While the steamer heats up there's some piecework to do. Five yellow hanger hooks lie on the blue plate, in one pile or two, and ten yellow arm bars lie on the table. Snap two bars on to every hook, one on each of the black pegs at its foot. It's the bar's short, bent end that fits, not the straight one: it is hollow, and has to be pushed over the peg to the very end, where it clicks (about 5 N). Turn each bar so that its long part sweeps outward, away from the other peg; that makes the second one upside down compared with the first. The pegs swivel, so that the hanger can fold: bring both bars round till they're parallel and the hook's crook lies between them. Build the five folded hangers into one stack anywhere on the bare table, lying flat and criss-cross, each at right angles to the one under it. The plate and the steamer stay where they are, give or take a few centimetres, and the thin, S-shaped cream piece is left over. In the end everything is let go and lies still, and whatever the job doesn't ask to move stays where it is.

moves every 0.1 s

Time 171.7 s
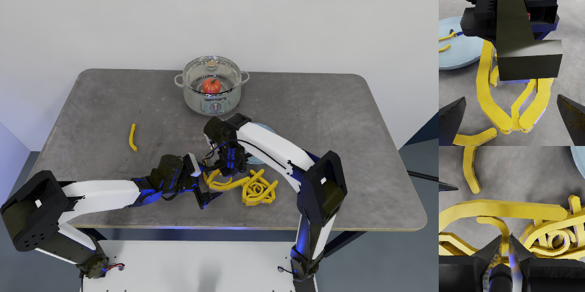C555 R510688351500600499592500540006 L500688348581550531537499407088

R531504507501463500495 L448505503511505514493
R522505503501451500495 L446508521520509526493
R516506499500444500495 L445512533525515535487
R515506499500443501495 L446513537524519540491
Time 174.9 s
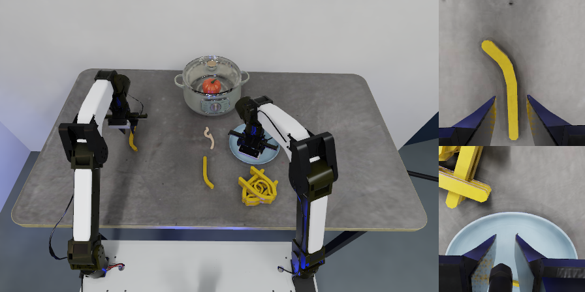C555 R529698382500600501408500538017 L416704406500600490400500499027

R494509555498470499500
R494509555498471499500
R496509546497475499500
R497509536497478499500
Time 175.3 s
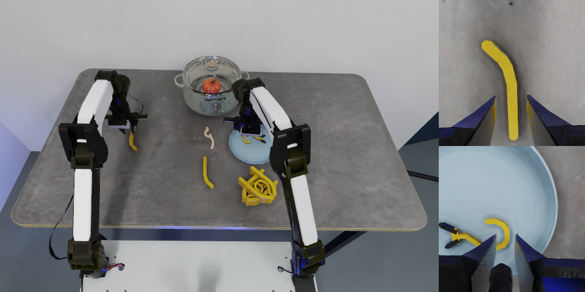C555 R526701404499600502400499507017 L416704405500599490400500499027

R500506516497486498500
R503505500496493498500
R503502496497497498500
R502503498
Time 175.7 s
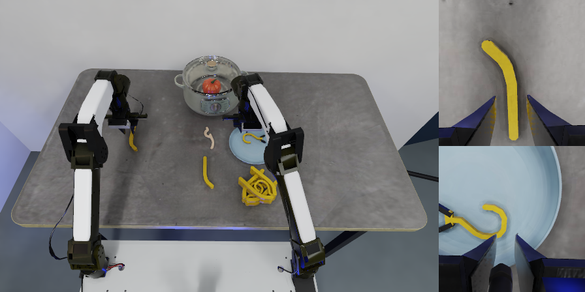C555 R525701406500600500400500498017 L416704405500599490400500499027

R503504498
R502504498
R502503499
R502502500
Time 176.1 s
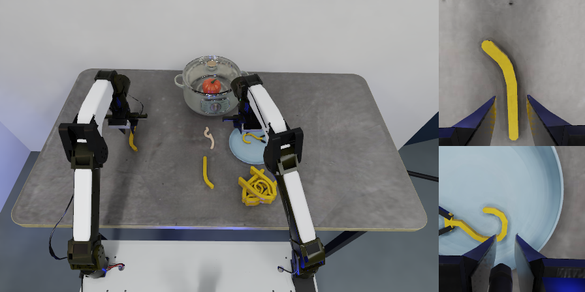C555 R526703406500600498400500497017 L416704405500599490400500499027

hold
hold
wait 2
R500506500500502500500 L500510500
R500513500 L499520500
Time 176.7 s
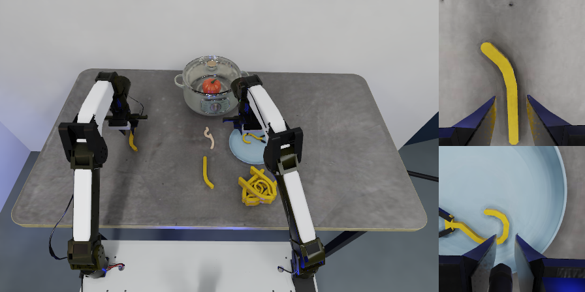C555 R526705405501600497400501497017 L416706405500599489400500499027

R500516502501503500500 L500521502
R499513504502504501500 L500516504
R499510505503504501500 L500509504
R499508504502504501500 L500506503
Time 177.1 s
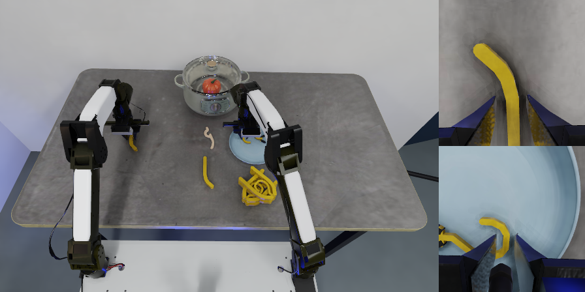C555 R526710405501600497400501500017 L416712405500599489400500499027

R499505503502503501500 L500502502
R499503502
hold
hold
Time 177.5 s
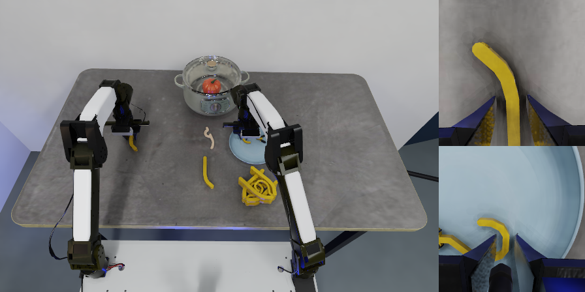C555 R526712406501600498400501502017 L416713405500599490400500499027

hold
hold
hold
hold
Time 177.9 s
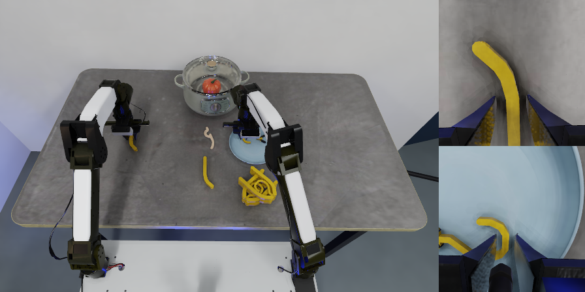C555 R526712406501600499400501503017 L416713405500599490400500499027

hold
hold
R500500500500500500483 L500500500500499500473
R500500500500500500483 L500499500500499500473
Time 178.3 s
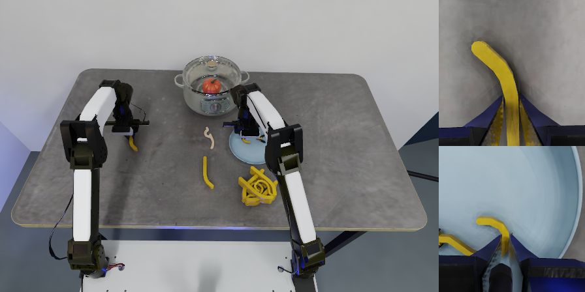C555 R526712406500600499400500503006 L416713405500600490400500499013

R501500499500500500494 L500500499500500500487
R501500499500500500495 L500500499500500500489
R501500499499500499495 L500500500500500500489
L500500500500500500489
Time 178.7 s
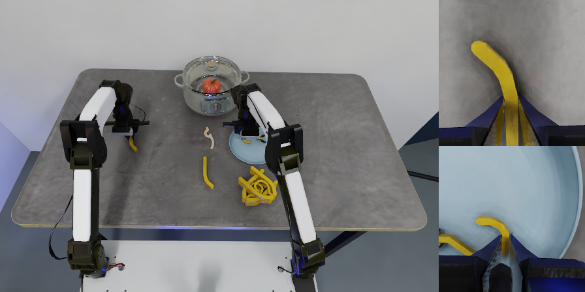C555 R526712406500600499400500503006 L416713405500599490400500499012

R500485499 L503478497502493499490
R499471499500501501495 L507457493504487498490
R491464490504515506495 L518455482509468493490
R483466480506529511495 L526467473512453488490
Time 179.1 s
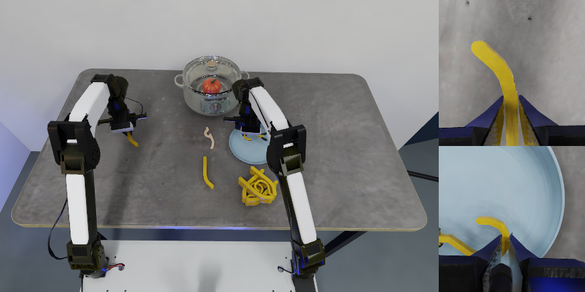C555 R526703403498600500401498514006 L419700400505600498403504474012

R473469479508540518495 L533476472513445481490
R466473480509545522495 L534477476512444477490
R465478478505547526495 L534475477508445473490
R465478478502547529495 L534474477505446469490
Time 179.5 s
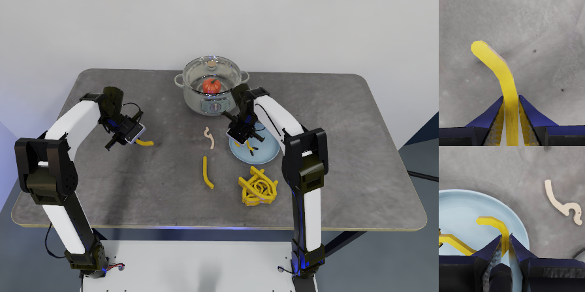C555 R516694392478597514426474562006 L430691388524595520445530422012

R463477478498546532495 L535473475500448464490
R463476478496545534495 L537471474497451460490
R464477478491543536495 L537470473492455457490
R466477479488540538495 L537469472488458455490
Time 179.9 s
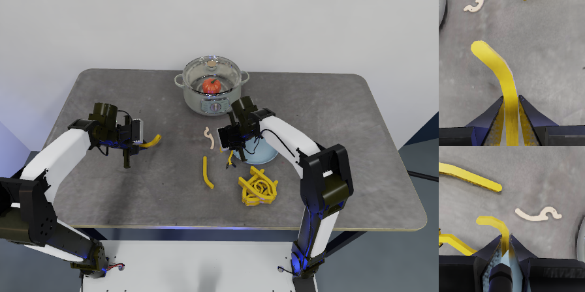C555 R505688382454585526483463591006 L442682376546581537514534407012

R470481480483536540495 L537469472482463453490
R474484481480534540495 L537468471479467452490
R477487483477530540495 L537467470474473452490
R479487483475528541495 L536466469472477451490
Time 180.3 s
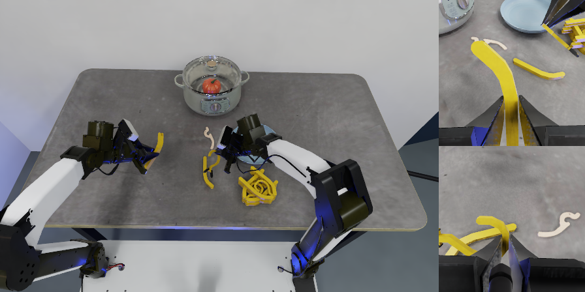C555 R498687372432567530535494594006 L454673363570559541558487420012

R481488483471523541495 L536466468467482453490
R482487483469520540495 L535465468464487454490
R483488482467515539495 L534464468461493457490
R484487481465512538495 L534464466459497459490
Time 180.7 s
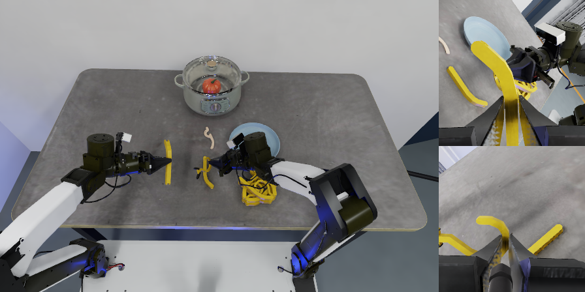C555 R493688364414543526547551572006 L467664350588533533546426451012

R485487481463507535495 L533463465457502463490
R486487480462503533495 L532463465455505466490
R487488479461499529495 L532464465453510471490
R488488478461496527495 L531464464453513474490
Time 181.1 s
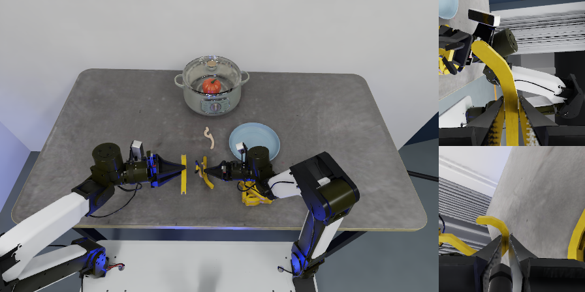C555 R489689356403520514523593529006 L480653337599510513510401504012

R489488481467493521495 L522479477466511482490
R491489482472492516495 L513494491479508489490
R495489489485495510495 L505501501491503494490
R497490495496497505495 L501500501499502496490
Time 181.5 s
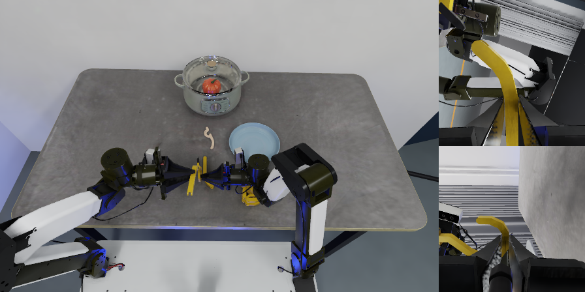C555 R486688351400507504507600497006 L486653334600501504499405532012

R499491499502499503495 L500496500503501497490
R499493500503499502495 L499496499503501498490
R499493500504500502495 L499495499503500498490
R499494500504499502495 L499495499503500498490
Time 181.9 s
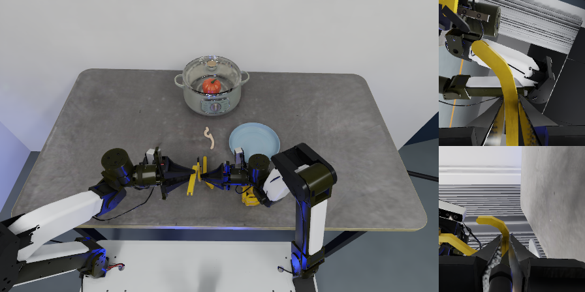C555 R486687351400506503506600497006 L486653334600500503499405531012

R499495500503500502495 L499495499503500498490
R499497500 L499495499
L500497499
L500498499
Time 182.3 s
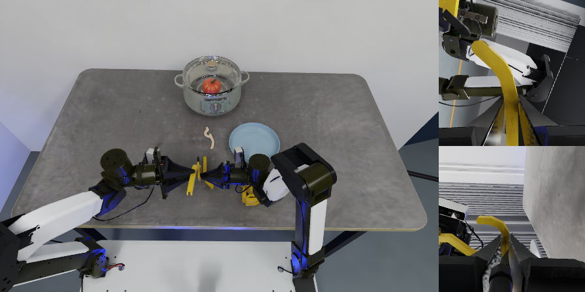C555 R486686351400504503504600499006 L486652334600499503498404529012

hold
hold
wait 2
L501503503500501502490
L501506505500501503490
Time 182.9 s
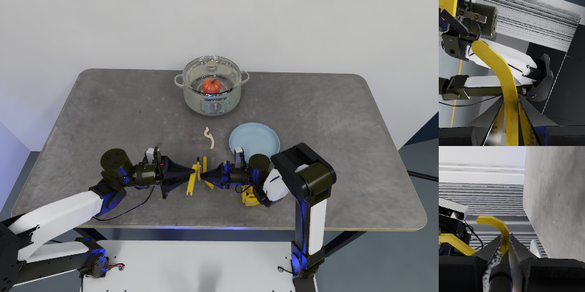C555 R486686351400504503504600499006 L486652334600499503498404529012

L501509506
L501509505
L501507504
L500505503
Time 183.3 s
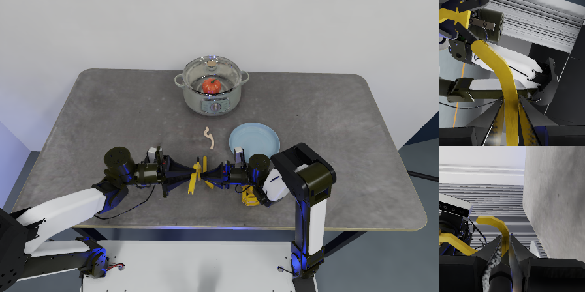C555 R486686351400504504504600499006 L486655335600501503500404530012

L500505503
L501506503
L501508504
L501509504
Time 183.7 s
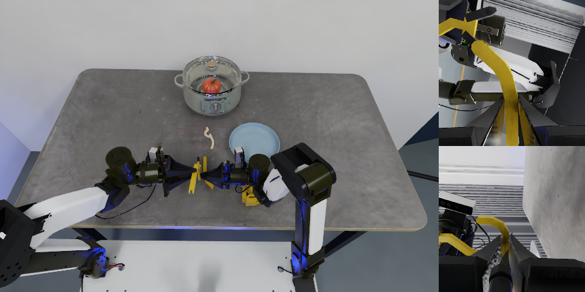C555 R486686351400504504504600499006 L486657337600501503500404529012

L501510504
L501510504
L500511505
R499499498 L500512505
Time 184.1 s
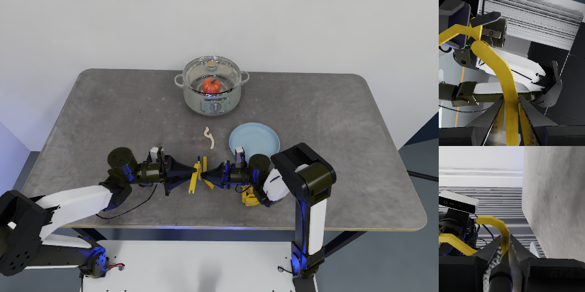C555 R486687352400505505505600498005 L486659338600499502499404527012

R499498497 L501511504
R499497496502498500495 L501509503497500502490
R499497496502498500495 L501506502497499502490
R499497497502498501495 L500504500497499502490
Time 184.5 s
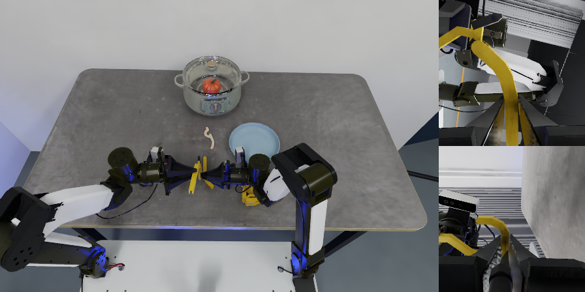C555 R486687352400505505505600497005 L486659338600499501499403526012

R499498497 L500504501497499502490
R500498498 L500505503497498502490
L501506503497498502490
L501506504497498502490
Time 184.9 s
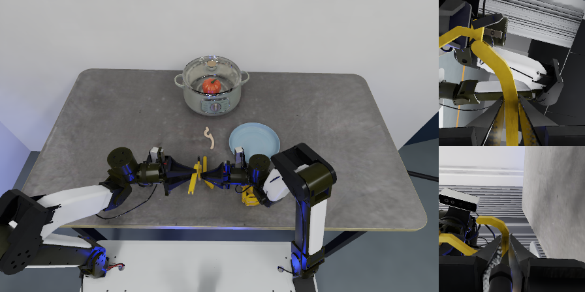C555 R486687351400505505505600498005 L486659338600499500499404526012

L500506504497498502490
L500506504497498502490
L501505504498498502490
L501504504498498501490
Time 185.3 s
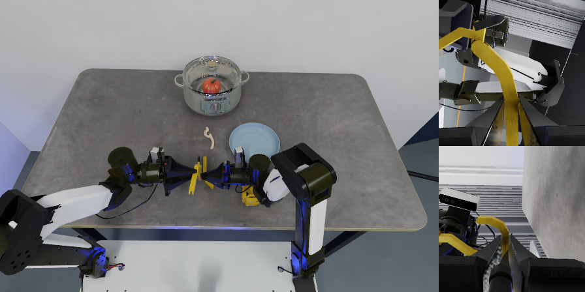C555 R486687351400505504505600498005 L486660338600500501500404527012

L500503503
L500502502
L500501502
hold
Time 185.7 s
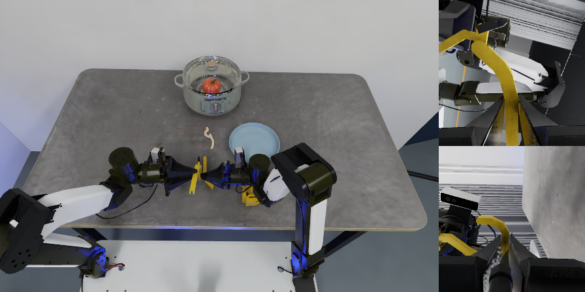C555 R486687351400505504505600498005 L486660338600500501500404528012

hold
L500501501499499500514
L500501501499499500514
L499501501500500500511
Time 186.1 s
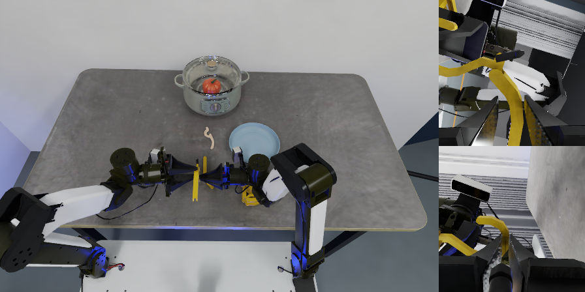C555 R485684348400502498502600502005 L486662340600502506500405531023

R503507509497505498495 L500494494503504499500
R503508510496506497495 L500493493503504499500
R502507506497504498495 L500494495503503499500
R501504503498502499495 L500496497502502499500
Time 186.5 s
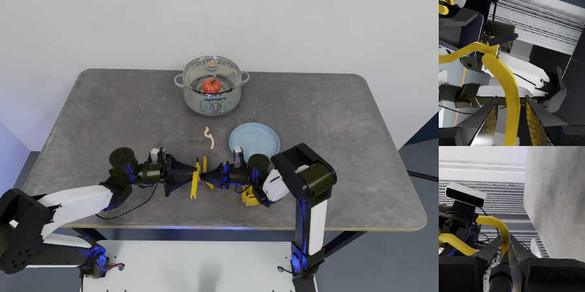C555 R485686350400504502504600500005 L486661339600501503501405530024

R501502501 L487500500507500501500
L474503503512498503500
R503496502502503496495 L476510507524496510500
R507492504505506493495 L486516509533495516500
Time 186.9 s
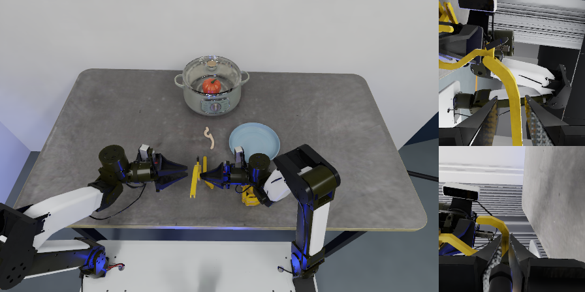C555 R486684350400506505506600501005 L479662341600507507506401509024

R510489506508508489495 L491519512539497521500
R511492506508509487495 L492520514541499523500
R512493506509508484495 L491521513541504526500
R512493506509507483495 L491521513540508527500
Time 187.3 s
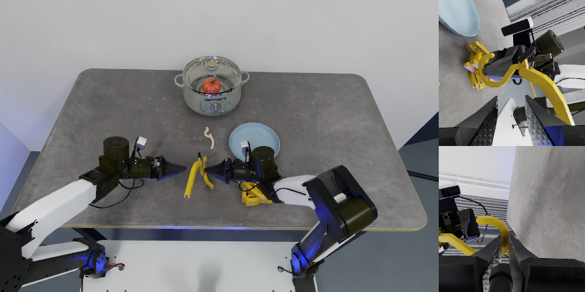C555 R490679353404521517523597511006 L476667346595529514532414460024

R513492507509505481495 L491521513539514529500
R514493506509504479495 L491523512538518530500
R516495506510502476495 L493524511536525530500
R518497505510500474495 L495524510535530530500
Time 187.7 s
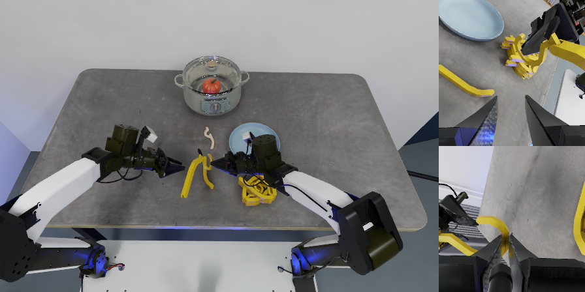C555 R496675356413542526548585521006 L474674352583555512540457419024

R521500504510497471495 L498525510532536529500
R523501503510494469495 L500526509530541529500
R527504503509489466495 L504529509527545527500
R529508502508485464495 L508530508524548525500
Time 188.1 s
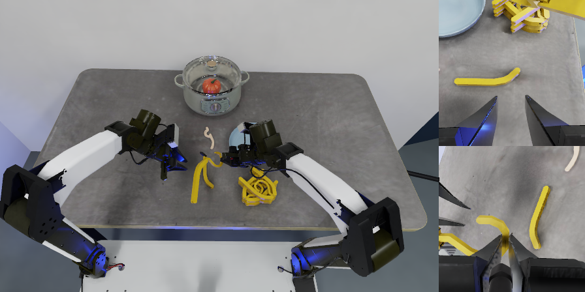C555 R504675359433569527574557535006 L477682358563578499499500400024

R530511500506481463495 L511530508520551522500
R530511500504479464495 L513530508517553521500
R530510500501476466495 L513530507513554519500
R529509500499474468495 L512530506510555518500
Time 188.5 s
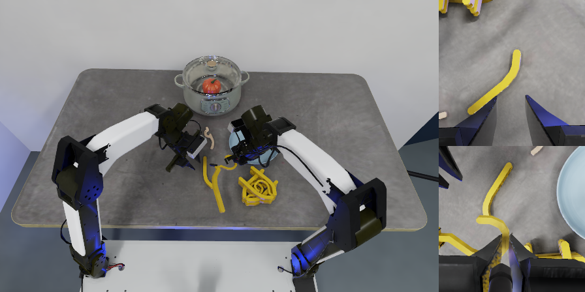C555 R515679361464592517579520558006 L484692364536592486435514425024

R528508499496471470495 L510529505505556517500
R528507498494470471495 L509528504502557516500
R524505498493473476495 L505524501499550514500
R520504497492477480495 L502520499496543512500
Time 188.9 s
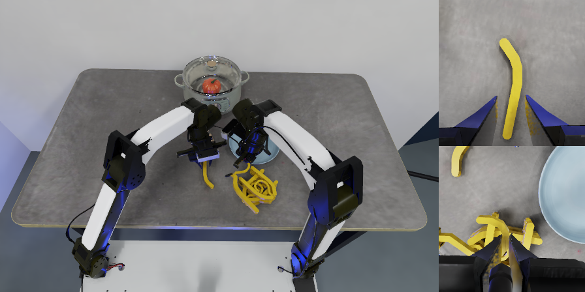C555 R524682362494600504559501581006 L491701368509597478402505482024

R512501497495486489495 L496512496495525508500
R505499496497494496495 L491507492495511506500
R501497496 L492502492496502504500
R499497497 L494502494497500503500
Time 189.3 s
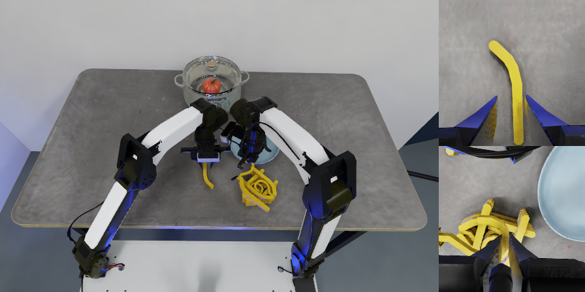C555 R526683362500600501551499586006 L491703367502597476400501498024

R499498497 L494502494497500503500
R499498497 L495502495497500503500
R499498498 L496501496498499503500
R499498499 L497502497
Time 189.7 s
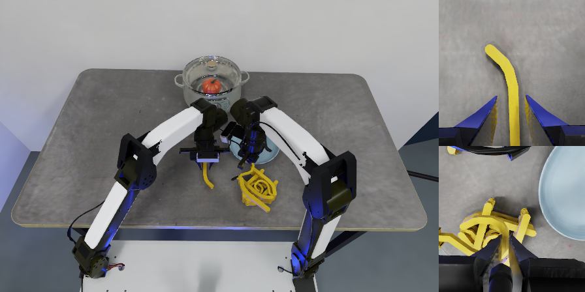C555 R526682361500600500551500586006 L490703366499597474400499498024

L499502498
L499501499
hold
hold
L500509500
